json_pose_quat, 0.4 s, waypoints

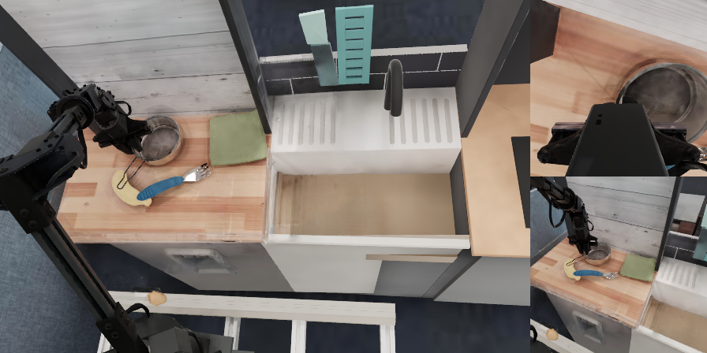R 351 172 129, 0 0 -100, 36 -93 0, 7. Camera 13 -250 802, 39 22 -90, 13 -98 -18
{"arm": {"position": [0.351, 0.172, 0.129], "rotation": [0.000, -0.984, -0.181, -0.001], "gripper": 0.007}}

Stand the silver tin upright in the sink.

{"arm": {"position": [0.351, 0.171, 0.149], "rotation": [-0.001, -0.983, -0.182, 0.001], "gripper": 0.000}}
